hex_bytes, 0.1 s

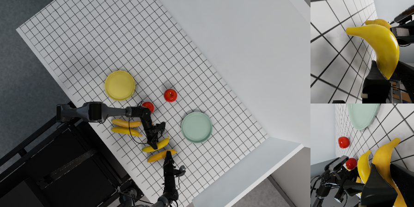R 74 1291 -235, 1 55 84, -10 83 -55, 35. L 5 1293 -186, 33 44 -84, -12 -86 -50, 41. Camera 1368, 0 100 4, 100 0 0

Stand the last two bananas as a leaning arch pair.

800800800800800800CC67FF7F380B8098027F5C37
